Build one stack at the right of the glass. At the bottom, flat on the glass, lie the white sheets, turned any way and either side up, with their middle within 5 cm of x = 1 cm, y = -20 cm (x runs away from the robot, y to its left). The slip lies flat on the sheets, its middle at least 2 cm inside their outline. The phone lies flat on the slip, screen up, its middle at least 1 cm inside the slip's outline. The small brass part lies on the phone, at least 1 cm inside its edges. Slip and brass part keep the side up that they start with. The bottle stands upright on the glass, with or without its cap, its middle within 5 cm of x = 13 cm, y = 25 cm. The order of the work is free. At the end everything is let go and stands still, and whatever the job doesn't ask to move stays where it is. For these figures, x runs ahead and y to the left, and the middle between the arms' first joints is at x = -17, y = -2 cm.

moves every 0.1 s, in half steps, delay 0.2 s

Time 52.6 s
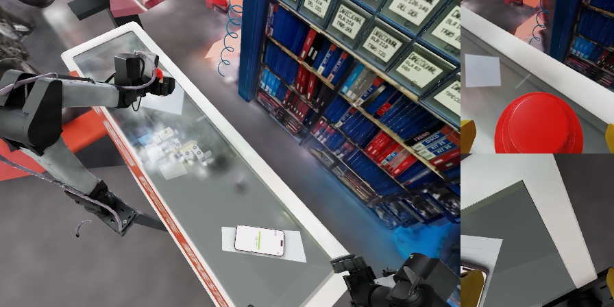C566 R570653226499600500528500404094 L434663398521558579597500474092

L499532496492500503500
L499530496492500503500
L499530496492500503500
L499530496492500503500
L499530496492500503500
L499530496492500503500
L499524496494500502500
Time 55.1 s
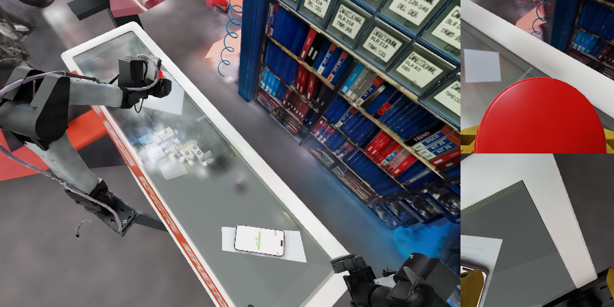C566 R570653226499600500528500404094 L434667397521561577596500474053

L501498502500500500494
L504454511508500497494
L505410521518500496504
L505400520518500496500
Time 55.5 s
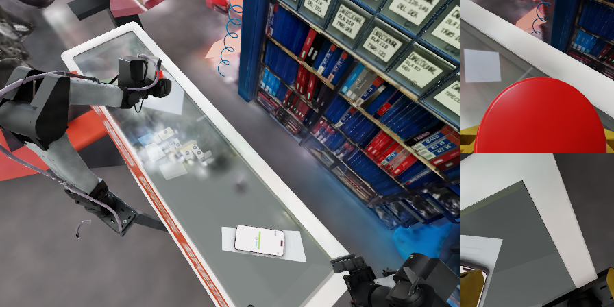C566 R570653226499600500528500404094 L434667397521561577596500474053

L505388521520500495500
L513368512521506495500
L516354498523512494500
L527380450520520495500
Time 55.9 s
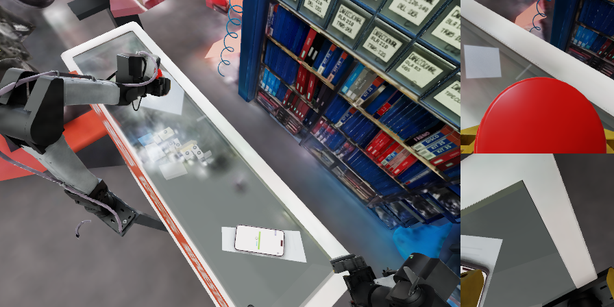C566 R570653226499600500528500404094 L434663396520564575596500474053

L541412407515526495500
L551448374509530495500
L562476362505534496500
L562478368506534494500
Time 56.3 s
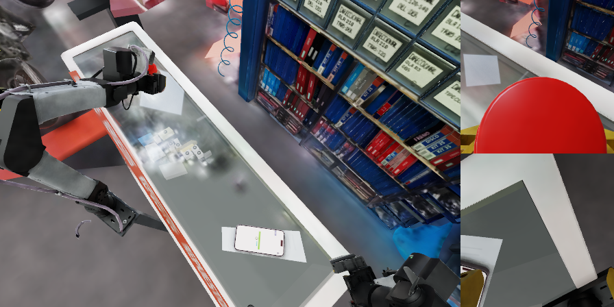C566 R570653226499600500528500404094 L436652383527561575594501465053

L560472371508532493500
L559468373510532492500
L557470372510530492500
L550482389509526490500
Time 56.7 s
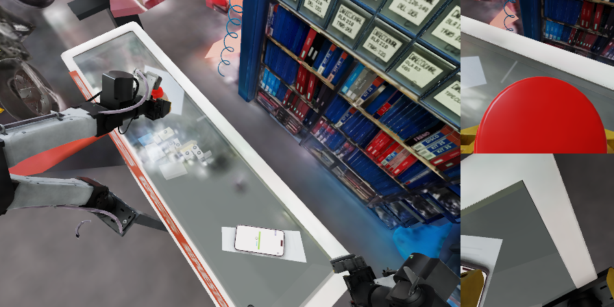C566 R570653226499600500528500404094 L445652359540562568586501449053

L545492406511520490500
L530532441504512494500
L517562464497508499500
L504560488
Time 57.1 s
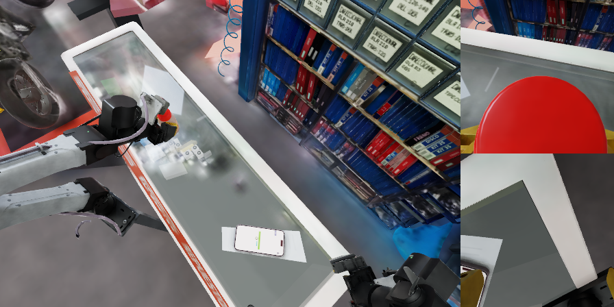C566 R570653226499600500528500404094 L453655341552559561576501435053

L502550493
L506524500
L509514501504500494500
L508510499
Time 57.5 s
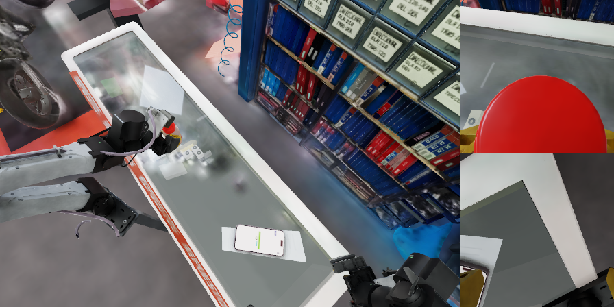C566 R570653226499600500528500404094 L453665340551562559575501434053

L506506500
L507498502
L504498501
L504498499
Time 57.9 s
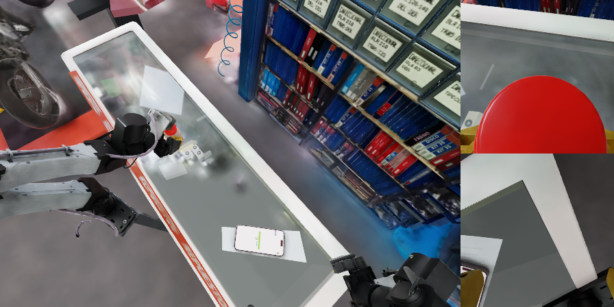C566 R570653226499600500528500404094 L454667340552561560575501434053

L504498499
L504498499
L503498497
L503498497
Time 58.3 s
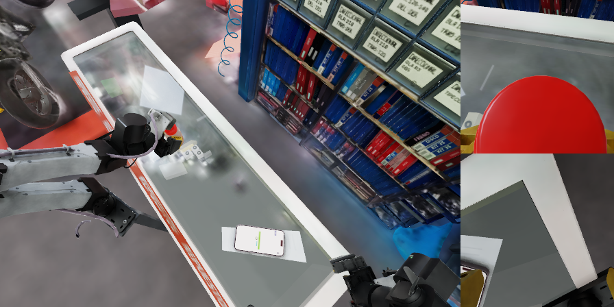C566 R570653226499600500528500404094 L454667340552561560575501434053

hold
hold
hold
hold
